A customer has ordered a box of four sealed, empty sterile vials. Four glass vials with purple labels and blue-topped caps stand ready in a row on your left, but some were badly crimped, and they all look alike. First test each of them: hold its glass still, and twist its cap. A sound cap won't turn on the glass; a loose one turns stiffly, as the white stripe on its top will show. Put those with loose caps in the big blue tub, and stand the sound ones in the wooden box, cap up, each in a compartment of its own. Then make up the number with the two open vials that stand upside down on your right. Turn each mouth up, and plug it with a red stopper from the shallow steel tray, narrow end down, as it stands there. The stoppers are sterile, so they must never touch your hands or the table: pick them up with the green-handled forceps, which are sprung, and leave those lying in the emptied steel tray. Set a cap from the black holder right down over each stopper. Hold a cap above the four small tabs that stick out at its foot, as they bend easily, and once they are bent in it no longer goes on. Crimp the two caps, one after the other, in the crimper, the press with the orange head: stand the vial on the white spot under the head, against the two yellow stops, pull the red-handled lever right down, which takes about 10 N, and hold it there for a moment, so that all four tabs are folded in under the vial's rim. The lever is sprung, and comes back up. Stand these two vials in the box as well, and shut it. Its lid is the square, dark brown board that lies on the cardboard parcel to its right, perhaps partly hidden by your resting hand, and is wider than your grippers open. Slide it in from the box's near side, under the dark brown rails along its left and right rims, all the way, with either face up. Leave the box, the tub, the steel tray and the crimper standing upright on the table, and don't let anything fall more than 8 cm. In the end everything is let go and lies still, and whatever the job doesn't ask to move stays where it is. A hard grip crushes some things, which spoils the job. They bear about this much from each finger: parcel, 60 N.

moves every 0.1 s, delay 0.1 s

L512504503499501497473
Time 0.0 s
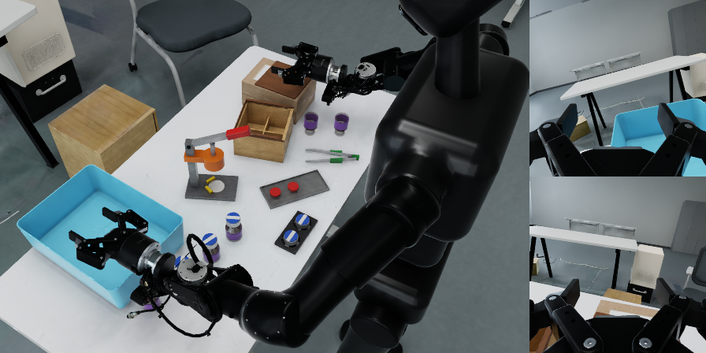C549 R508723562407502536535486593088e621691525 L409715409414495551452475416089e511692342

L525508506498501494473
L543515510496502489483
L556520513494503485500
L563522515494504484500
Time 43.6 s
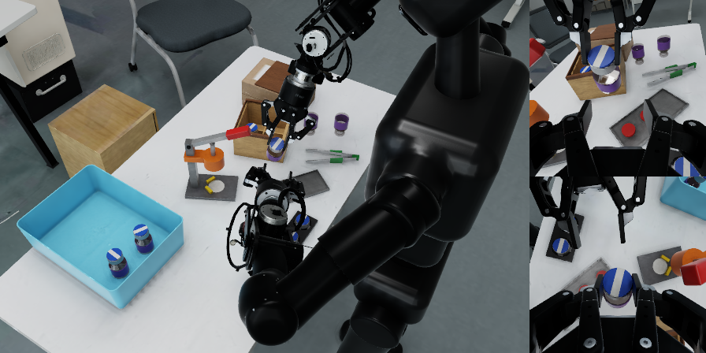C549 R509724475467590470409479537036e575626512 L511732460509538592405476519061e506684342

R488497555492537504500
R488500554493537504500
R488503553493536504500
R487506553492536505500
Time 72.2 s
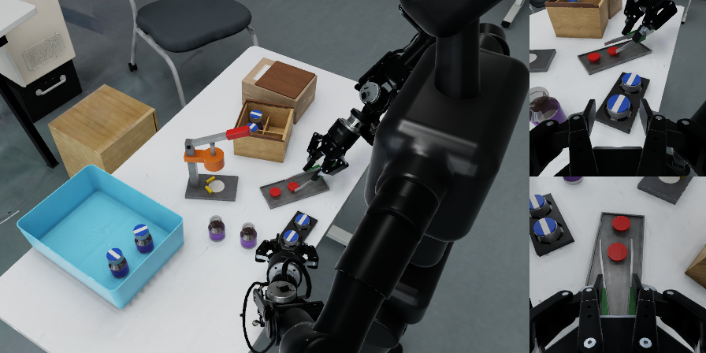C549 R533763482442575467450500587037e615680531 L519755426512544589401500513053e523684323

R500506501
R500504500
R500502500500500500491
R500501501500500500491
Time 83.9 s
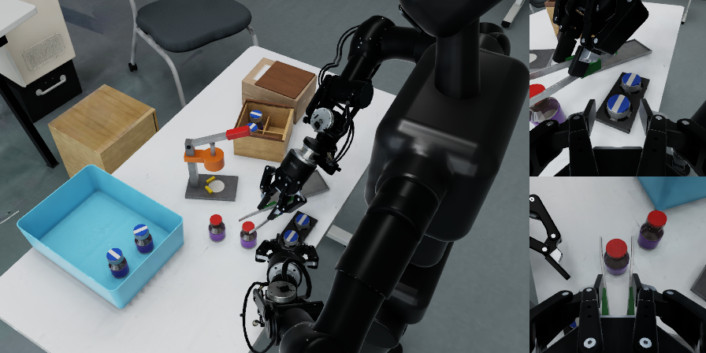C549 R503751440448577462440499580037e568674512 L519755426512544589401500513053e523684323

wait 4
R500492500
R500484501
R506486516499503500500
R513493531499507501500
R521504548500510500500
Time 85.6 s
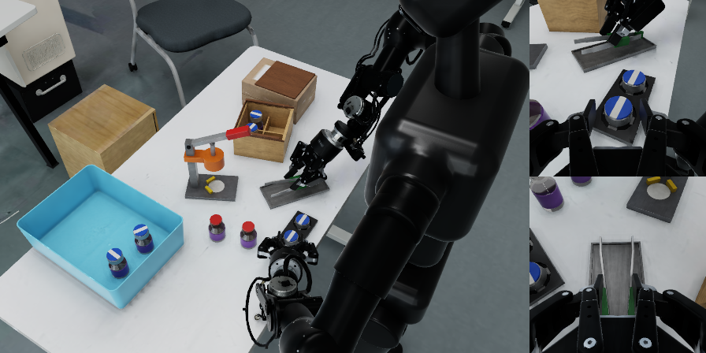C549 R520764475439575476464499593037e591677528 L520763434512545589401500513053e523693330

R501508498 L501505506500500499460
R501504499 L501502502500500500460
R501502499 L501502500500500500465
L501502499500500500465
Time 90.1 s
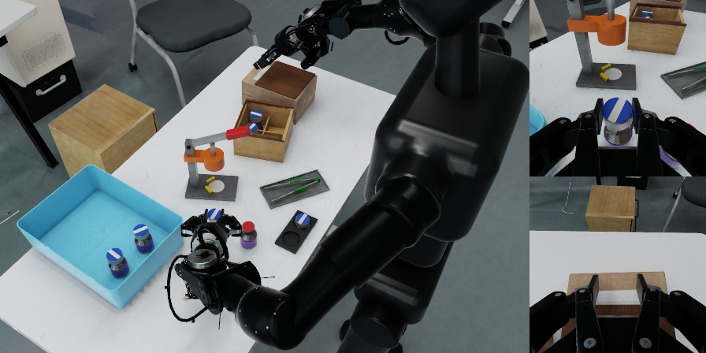C549 R498739578441574532549500587048e586667529 L474747439500545589400501499035e508686340

L500498502
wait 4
L500500500
L501501500
L501502500
L501503500
L500504499
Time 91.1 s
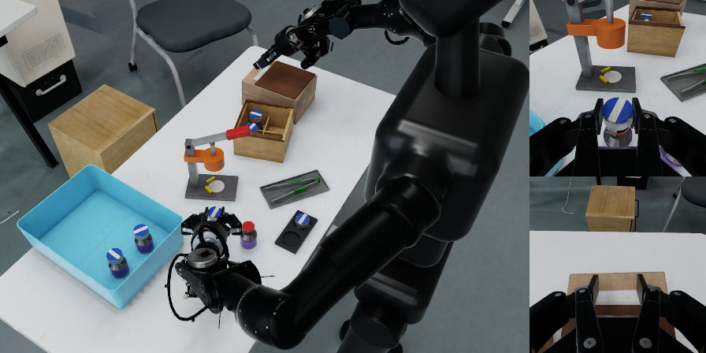C549 R498739578441574532549500587048e586667529 L474747440500544590400500500035e508686340

L500505498e496495501
L501506498e495494502
L499506498
L498507497
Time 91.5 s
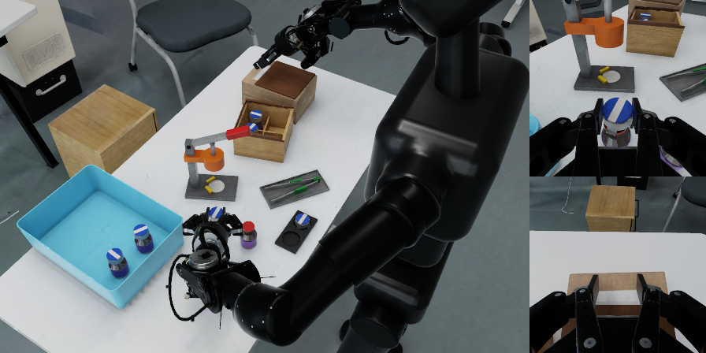C549 R498739578441574532549500587048e586667529 L474747440500543590400500500035e507686341

L500508497
L500500500500500500490
hold
hold
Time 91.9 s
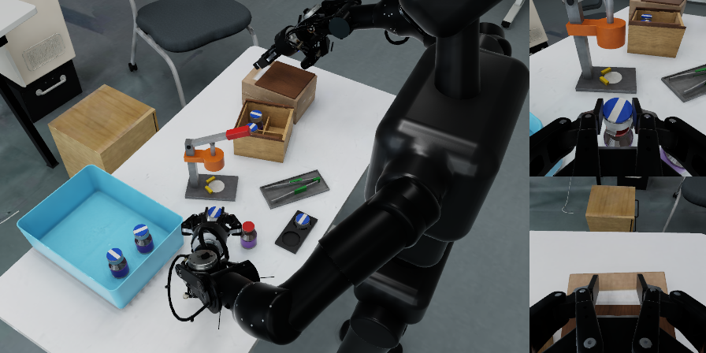C549 R498739578441574532549500587048e586667529 L474747441500542591400500500035e507686341

L499502499
L499503499
L500504499
L501503499
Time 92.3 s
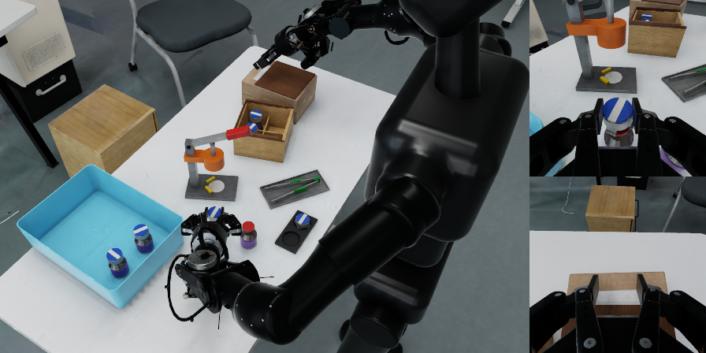C549 R498739578441574532549500587048e586667529 L474747441500543590400500500035e507686342

L501503499
L501503499
L501503499
L501503499
L501503499
L501503499
L501503499
L501503499
L501503499
L501503499
L501503499
L501500499
L501498499
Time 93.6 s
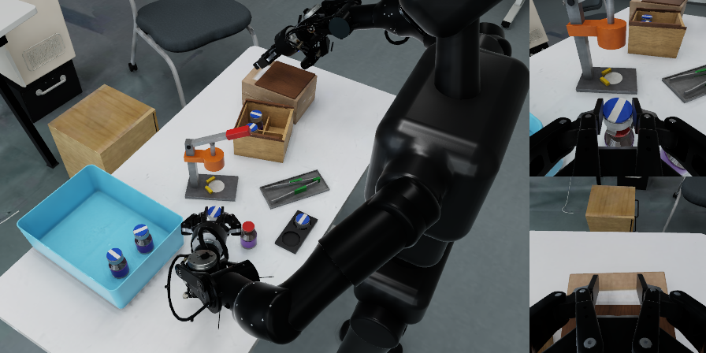C549 R498739578441574532549500587048e586667529 L473747441500542591400500500035e507686342

L501498497
L500499497
L500499497
L500499497499499500490e496492498
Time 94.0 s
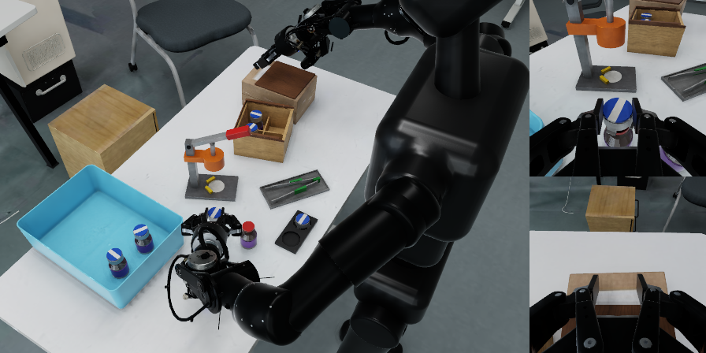C549 R498739578441574532549500587048e586667529 L474747440500543590400500500035e507685341

L500499497e496491498
L499498498
L499499499
L500500500
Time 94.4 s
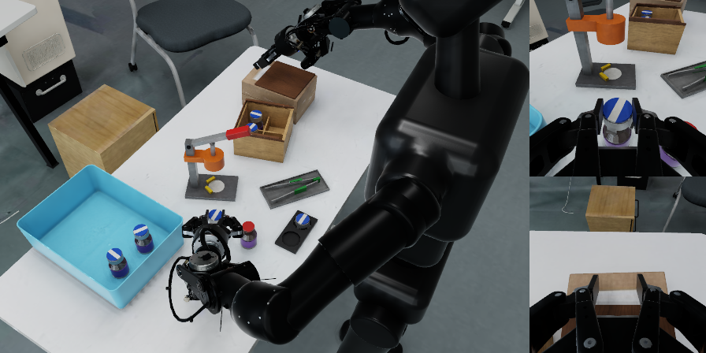C549 R498739578441574532549500587048e586667529 L474748439499544590400500499035e506683340

L500501500
L499502500
L500503500e496497503
L500503500e496496503
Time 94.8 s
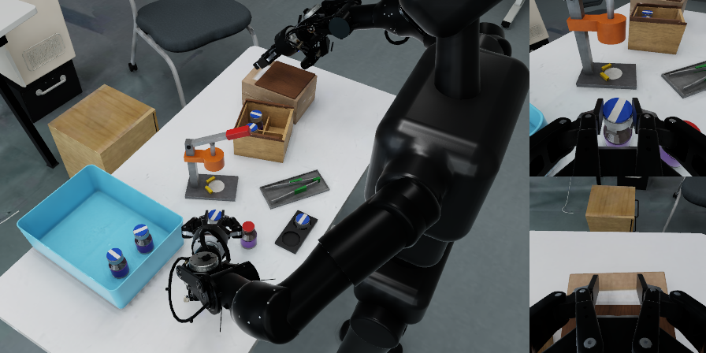C549 R498739578441574532549500587048e586667529 L474748439499544590400500499035e506683341

L499503500
L499504500
L500503501
L501503501
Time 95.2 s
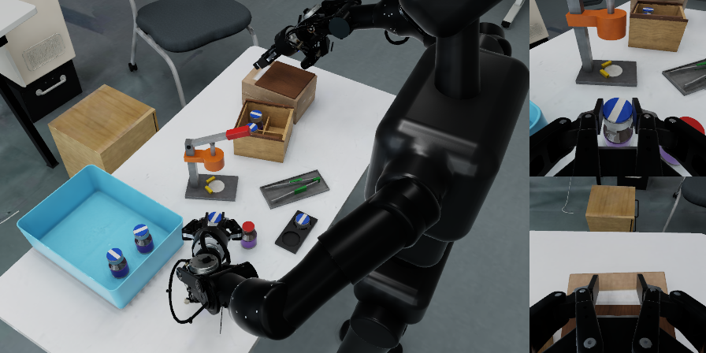C549 R498739578441574532549500587048e586667529 L474750439499544590400500499035e505683342

L501504500
L501504500
L501503501e497497504
L501503501e496497504
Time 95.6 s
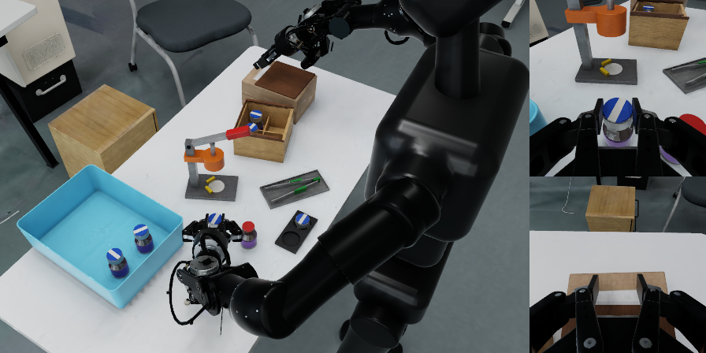C549 R498739578441574532549500587048e586667529 L474752439499544590400500499035e505684343

L499502501
L499502500
L500503499
L500502499
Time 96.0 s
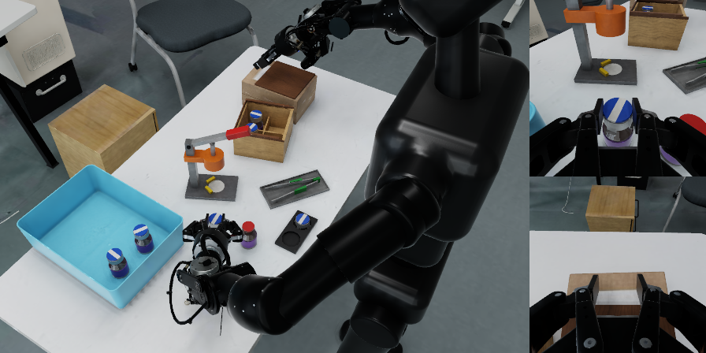C549 R498739578441574532549500587048e586667529 L474752439499543590400500499035e504683344

L500502499
L500502499
L500502499
L500502499
L500502499
L500502499
R500506499 L500502499499500499517
R500512499 L500502499499499499517
R501516499 L501495489500499500514
R502515499 L502485479
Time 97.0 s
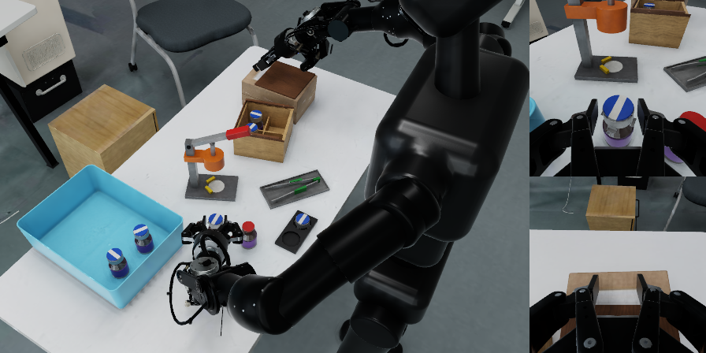C549 R498742578441574532549501587048e586668528 L474752438499544590400500499049e505682343

R503510499 L519483479500500500500
R503506499 L539483486500501500500
R502504500 L558488494500503499500
R502504500 L563493498499503499500
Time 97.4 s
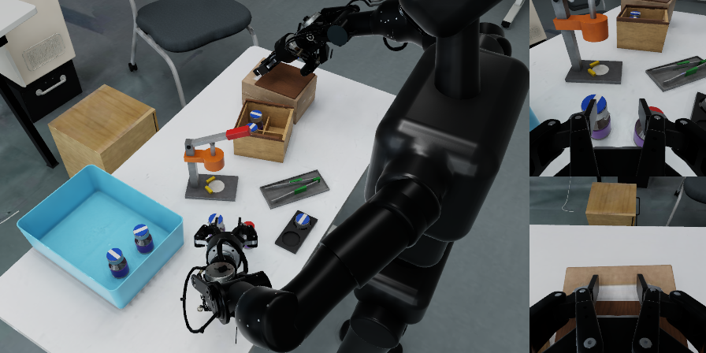C549 R498745577441574532549501587048e585670527 L485746432500544590400499500050e507677334

R502503500 L565500504499504499500
R501503500 L563506508500504499500
R501502500 L560516513500506499500
R501502500 L558523516500507498500
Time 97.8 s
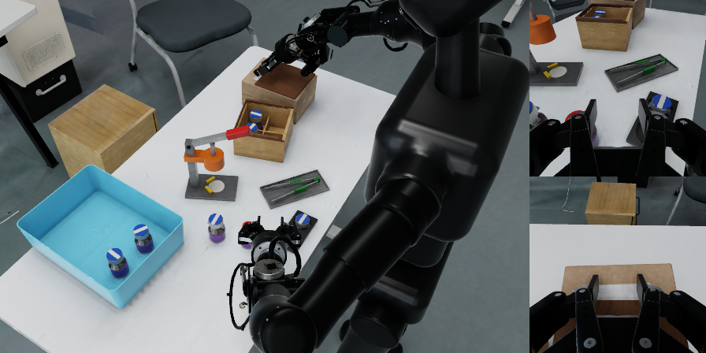C549 R498745577441574532549501587048e585670527 L510748434504545589400499506050e511677330

R502502500 L543520514500505498500
R502502500 L531514511500504498500
R502502500 L513507506
L504502502
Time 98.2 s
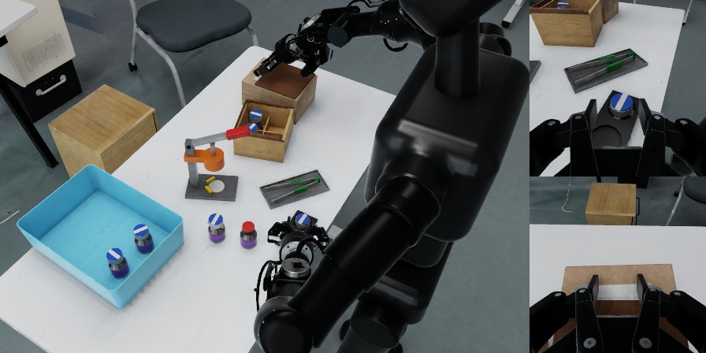C549 R498745577441574532549501587048e585671527 L526755439512545589401500513050e512685334

hold
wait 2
R504501498
R507501497
R509500496
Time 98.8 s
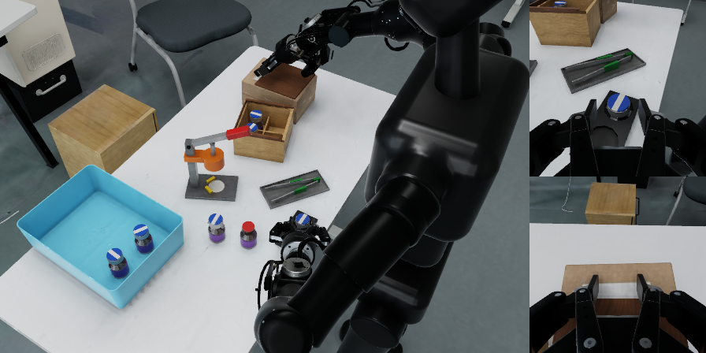C549 R499745577441574533548500587048e587670528 L527755439512545589401501513050e512686334

R510500495
R513500493
R515500492
R516500492
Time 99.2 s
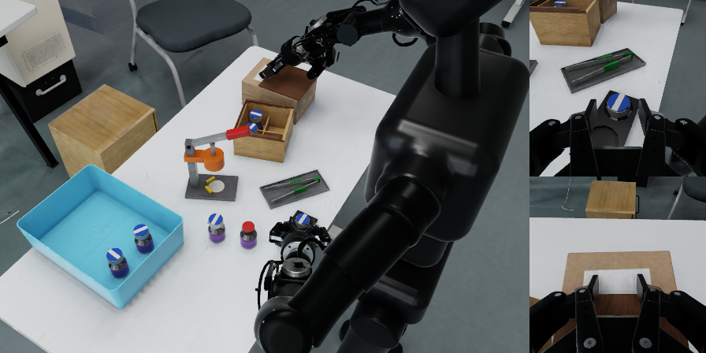C549 R503745574441574533548500587048e592668531 L527755439512545589401501513050e512686334

R516500492
R516500493
R515500493
R511500495 L501506506
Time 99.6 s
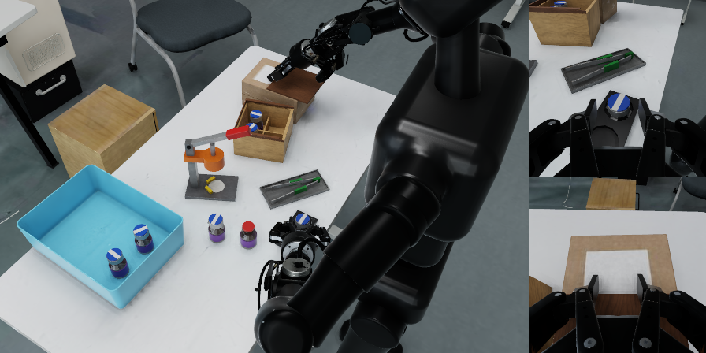C549 R510745571441574532548500588048e599666533 L526755439512545589401501513050e512686335

R507500497 L502512512
R503494499 L503515516
R500487501 L504516517
R505476498503500505500 L504516517
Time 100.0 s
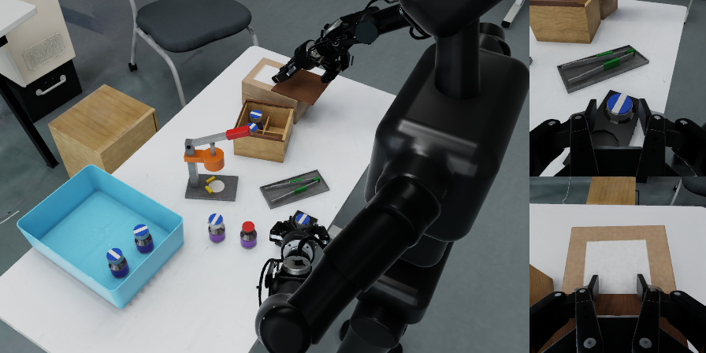C549 R513745570442575532548500587048e603665534 L527760444512545589401501513050e512691339

R510469494506500510500 L504516516
R517473493506500510500 L503510511501500500460
R517476493505501510500 L502504507501500500460
R510486496503501506500 L501501503500500500462
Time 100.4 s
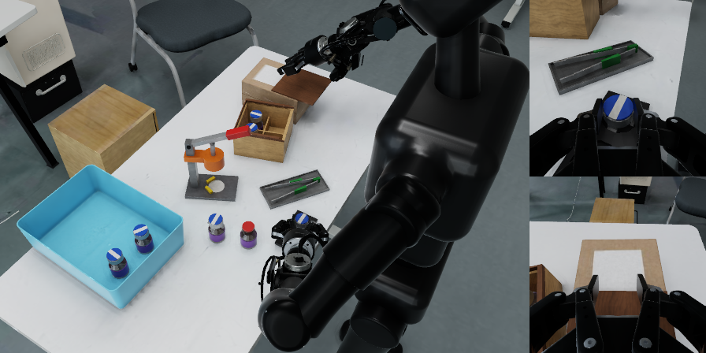C549 R517734567433564537548500588048e612660536 L528765449511544589401501512036e513696344

R504495499 L501501500500500501465
R500497501 L501501499500501501465
R499497502 L501501499499501500465
R499497502
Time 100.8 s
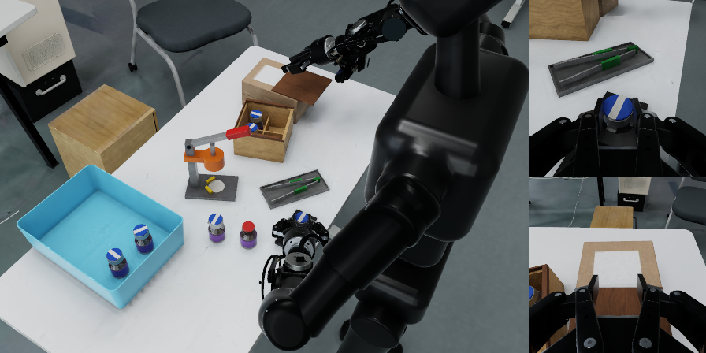C549 R519733566431562538549500587048e616659536 L528765450511544589401500513035e513697344

R499497501
R499498501
R499499501
hold
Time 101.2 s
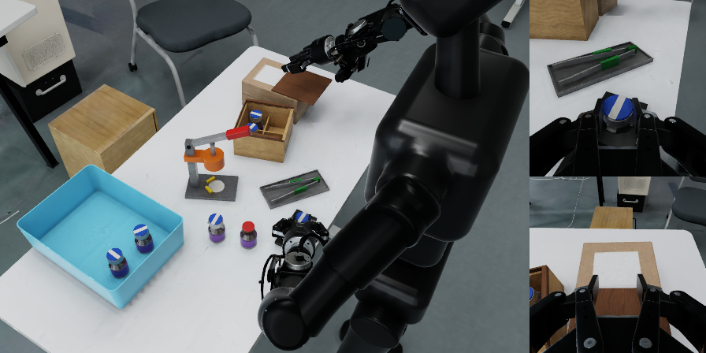C549 R519732566431562538549500587048e616659536 L528765450512545589401500513035e513696344

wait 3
L500494500
L500486500
L498480501
L496477502
L481474498502498500490
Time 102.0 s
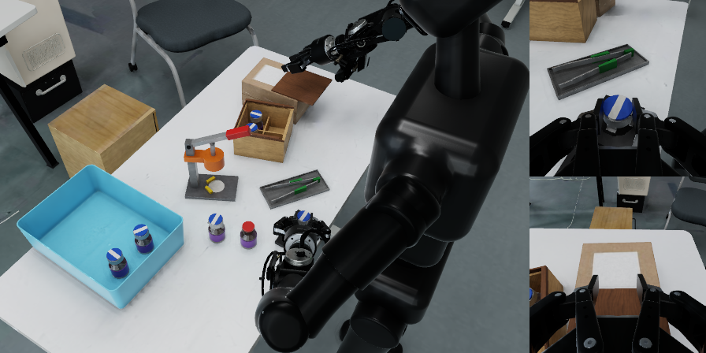C549 R519732566431562539549500587048e616659536 L528761448512546588401501514035e512693342

L468471493502498500490
L456469487501498502490
L450467485502498502490
L446472481502498502490
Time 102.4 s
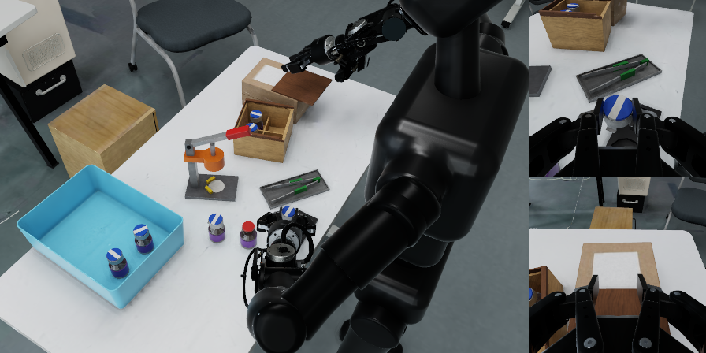C549 R519732566431562539549500587048e616659536 L516751444511546588401502512035e509684337

L445478478
L453487480
L462492484501498502490
L479501493
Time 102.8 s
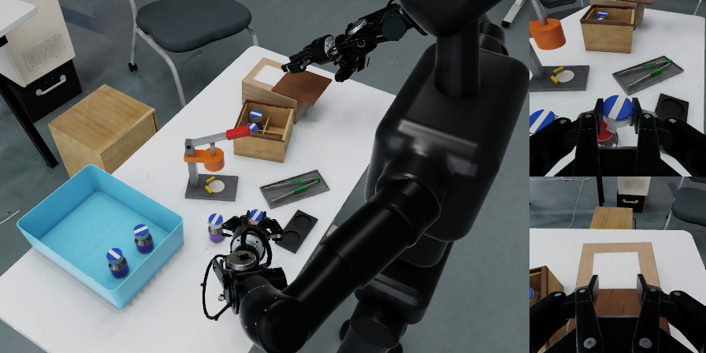C549 R519732566431562538549500587048e616659536 L497745435510546588401501510035e508675333

L491506500
L500506504
L501505503
L501500503
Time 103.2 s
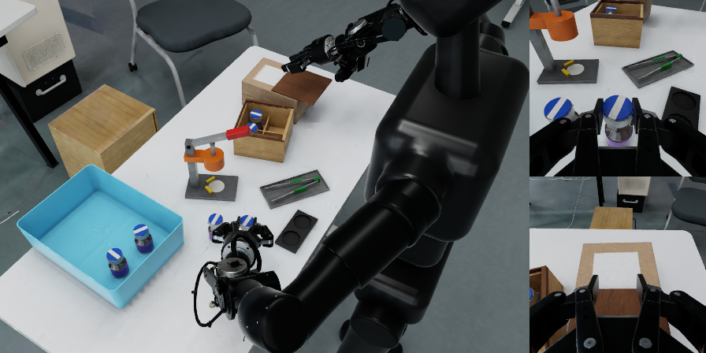C549 R519732566431562538549500587048e616659536 L493747433508546588400500509035e507676333

L501498503
L501497503
L501497503
L501497502
L501497502
L500498502
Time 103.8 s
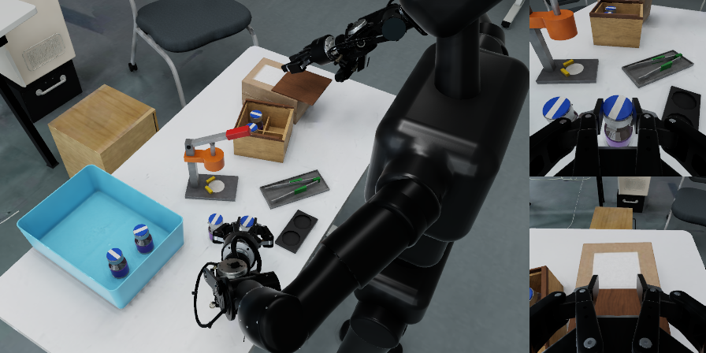C549 R519732566431562538549500587048e616659536 L494748433508546589400500509035e507676333

L500499502
hold
hold
hold
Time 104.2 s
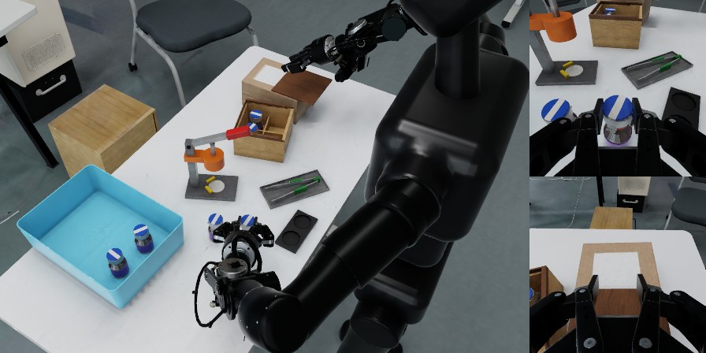C549 R519732566431562538549500587048e616659536 L494747434508545589400500509035e507676334

hold
L500501500
L500502500
L500503499
L500503499
L500504500
L501504500
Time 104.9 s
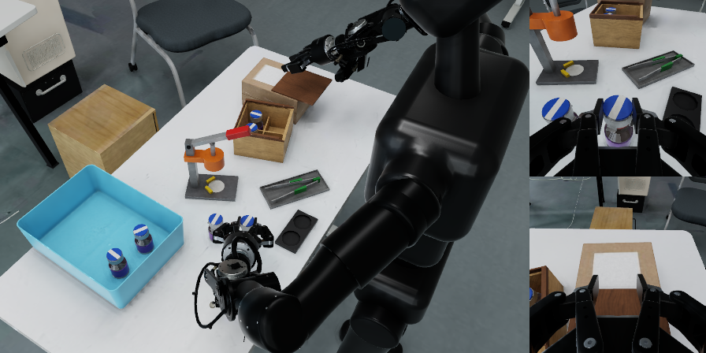C549 R519732566431562538549500587048e616659536 L493748434508545589400500509035e508677334

L501504500
L501505499
L501506499
L501506499
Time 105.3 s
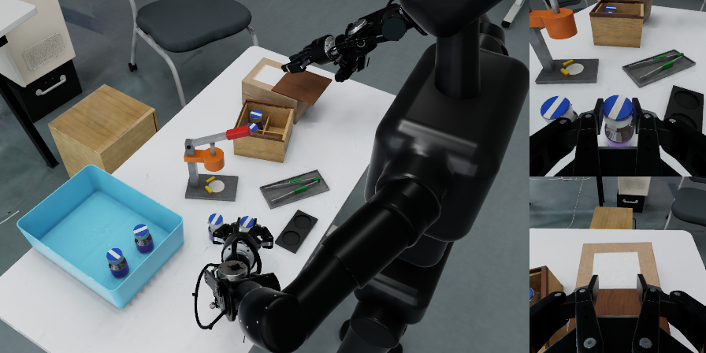C549 R519732566431562538549500587048e616659536 L493749434508545589400500509035e508678334

L501507499
L501506499
L501505499
L501504499
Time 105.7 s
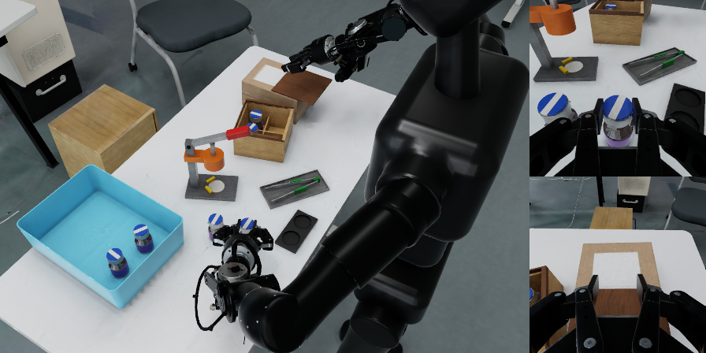C549 R519732566431562538549500587048e616659536 L493751434508545589400500509035e508679335

L501504499
L501504499
L501504499e496498504
L501503499e496497504
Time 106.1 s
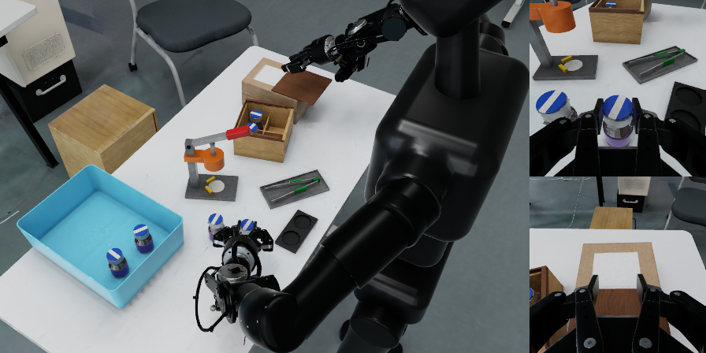C549 R519732566431562538549500587048e616659536 L494752434508545589400500509035e507680336

hold
hold
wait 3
L500501499500500500527
L500501499500500500527
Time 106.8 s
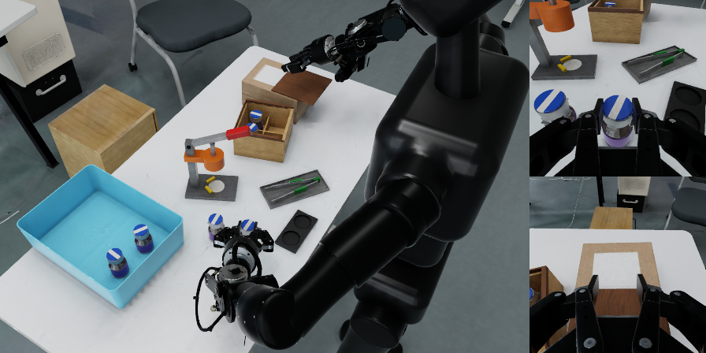C549 R519732566431562538549500587048e616659536 L494753434508545589400500509036e507679336

L500501500500500500523
L501500500500500500506
L501499500
hold
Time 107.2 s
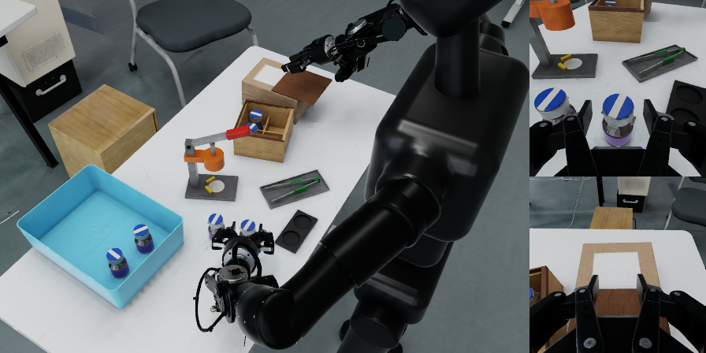C549 R519732566431562538549500587048e616659536 L494753434508545589400500509061e507679336

hold
L499508500499497500500
L499516501498493500500
L501520502497492499500
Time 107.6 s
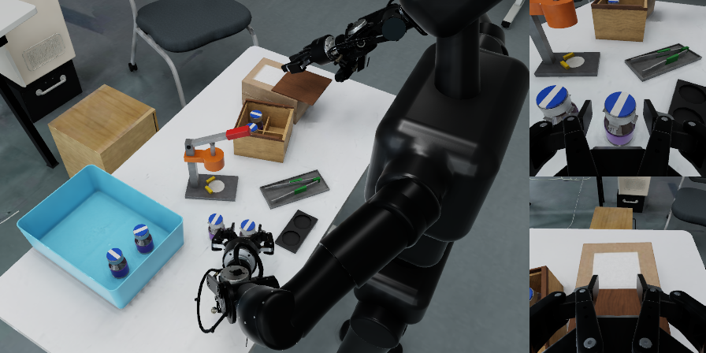C549 R519732566431562538549500587048e616659536 L493755434504546589400499505061e507680336

L503521502497492499500
L502520502497492499500
L503519502497492499500
L503510503499495500460
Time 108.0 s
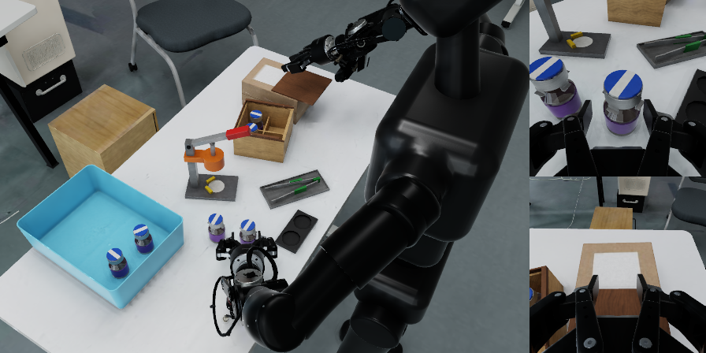C549 R519732566431562538549500587048e616659536 L492763434493550586400500493061e508684337

L504504502500499499460
L501500501500500499460
L500500501500500500460
L501500501500500500460
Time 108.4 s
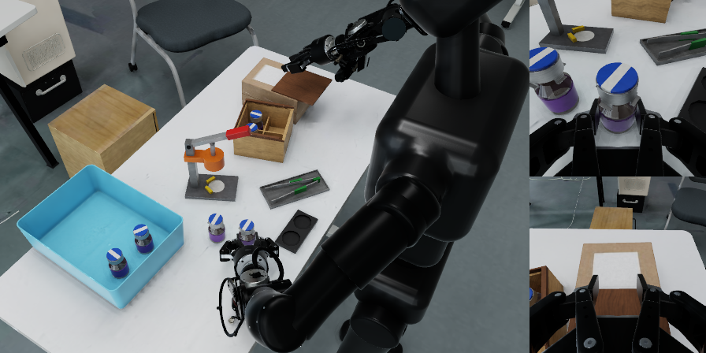C549 R519732566431562538549500587048e616659536 L493765434491550586401500490042e509686338

L501500501500500500460
hold
hold
R495495488500497500460 L500491504500498500490
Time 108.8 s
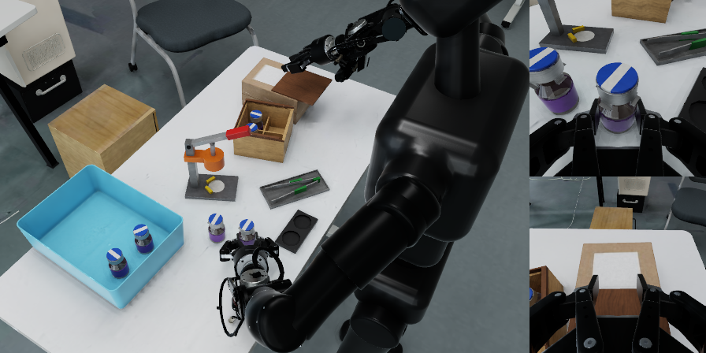C549 R519732566431562538549500587048e616659536 L493765434491550586401500490042e509686338

R490490476500495500460 L500481508500497500490
R484482458500492501465 L497478529501488500490
R479477447500489501484 L494480547501480501490
R477475441500488501500 L501483559503480500490
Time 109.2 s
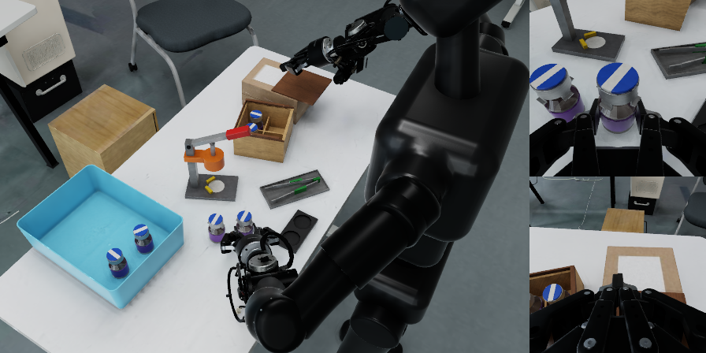C549 R514727554428561532541500591001e615658536 L491761441479553582403499476042e509687340

R476475440500488501500 L499486560503481500490
R476475438500487501500 L493494558503485499490
R475475438500487501500 L489500558503488499490
R476475438500488501500 L481506549501490500490e514524551
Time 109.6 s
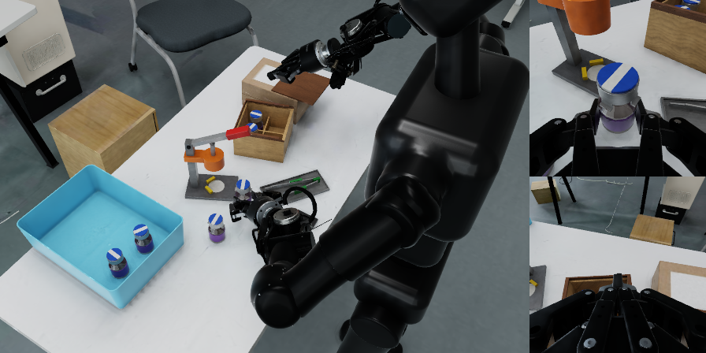C549 R504717530423560520525500597000e609656536 L488759463458552575412500452042e510699358

R476475438500487501500 L480507545502492500490e515517547
R476477438500487501500 L476506527502494500490
R476478438500487502500 L475501515
R477483437500485502500 L472498506
